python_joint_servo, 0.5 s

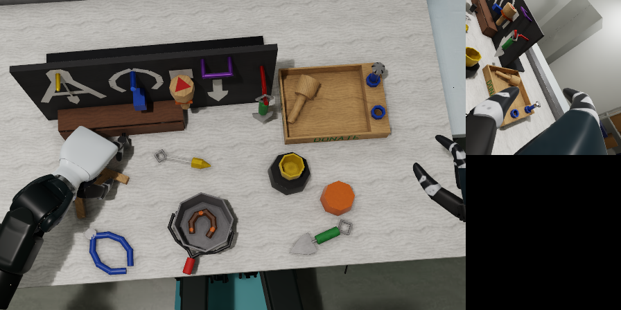R joints -6 -51 -4 -22 -15 4 -5, 443 -318 259, 76 63 -14, 48 -40 78, 56, tips -5 54 202, 1 123 199, -12 80 139, -35 88 135, -57 99 133. L joints -45 49 -33 5 33 -17 -37, 503 240 67, -7 -20 -98, 92 -39 2, 37, tips -16 78 182, -7 167 173, 5 111 123, 28 117 119, 51 127 115. Camera 150 28 1231, 30 -2 -95, -6 -100 0
right.servo_j([-0.110, -0.896, -0.073, -0.385, -0.262, 0.074, -0.085])
right.gripper.move(0.056)
right.move_thumb(-0.005, 0.054, 0.202)
right.move_index(0.001, 0.123, 0.199)
right.move_middle(-0.012, 0.080, 0.139)
right.move_ring(-0.035, 0.088, 0.135)
right.move_little(-0.057, 0.099, 0.133)
left.servo_j([-0.780, 0.847, -0.577, 0.081, 0.578, -0.300, -0.644])
left.gripper.move(0.037)
left.move_thumb(-0.016, 0.078, 0.182)
left.move_index(-0.007, 0.167, 0.173)
left.move_middle(0.005, 0.111, 0.123)
left.move_ring(0.028, 0.117, 0.119)
left.move_little(0.051, 0.127, 0.115)

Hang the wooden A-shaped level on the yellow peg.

right.gripper.move(0.062)
right.move_index(0.001, 0.122, 0.199)
left.servo_j([-0.756, 0.838, -0.706, 0.123, 0.621, -0.266, -0.500])
left.gripper.move(0.041)
left.move_thumb(-0.016, 0.078, 0.183)
left.move_index(-0.007, 0.166, 0.173)
